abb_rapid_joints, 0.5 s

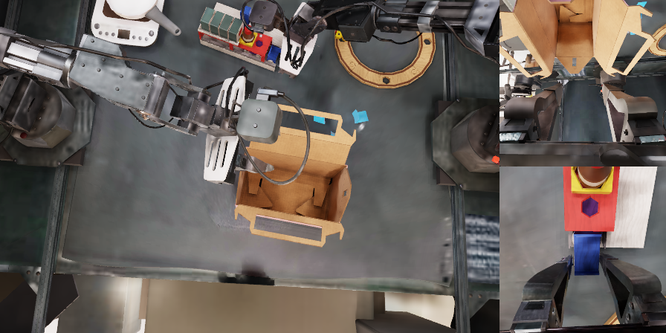R joints -23 20 15 5 39 -10, 173 -40 41, 6 26 -96, 96 -29 -2, 32. L joints -13 -4 8 8 39 -10, -98 -10 279, -10 -71 -69, 99 -14 0, 49. Camera -259 20 928, 20 0 -98, 6 -100 1
T_ROB_R: MoveAbsJ [-23.1,19.8,14.6,5.0,39.3,-9.6], vmax, fine, tool0;
T_ROB_R: g_MoveTo 32.2;
T_ROB_L: MoveAbsJ [-13.4,-3.5,8.4,8.2,39.4,-10.5], vmax, fine, tool0;
T_ROB_L: g_MoveTo 49.2;

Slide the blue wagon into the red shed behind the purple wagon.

T_ROB_R: MoveAbsJ [-23.4,22.1,10.2,5.4,40.4,-10.0], vmax, fine, tool0;
T_ROB_R: g_MoveTo 20.1;
T_ROB_L: g_MoveTo 49.8;
